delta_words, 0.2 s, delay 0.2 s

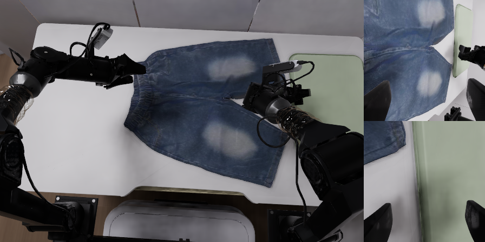R 319 766 291, 62 73 30, 78 -62 -9, 69. L -129 669 315, 80 58 15, 59 -81 -1, 70. Camera 858, 0 96 27, 100 0 0

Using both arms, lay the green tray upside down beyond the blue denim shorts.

R right 13 up 22 near 1 tipnear 3 ccw 2 tipright 6 open 1 L right 0 tipaway 0 close 1
